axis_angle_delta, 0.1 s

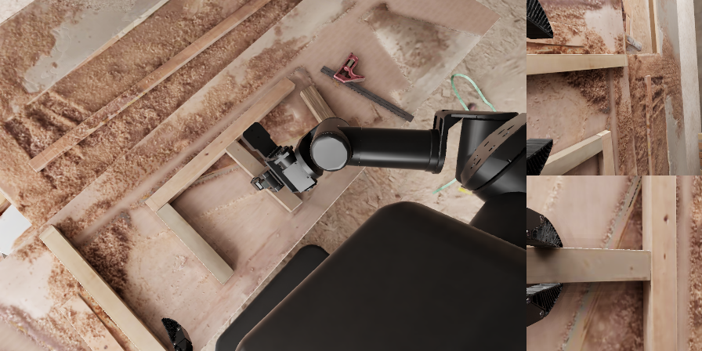R 360 -213 23, 38 -1 -92, -2 -100 0, 41. L 269 231 191, 81 -12 -57, -15 -99 -1, 105. Camera 139 22 940, 23 -24 -94, -73 -69 0

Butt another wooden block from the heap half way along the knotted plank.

right position: -0.2 0.0 -0.2; rotation: -0.02 -1.00 -0.04 0.8; gripper: 2.4
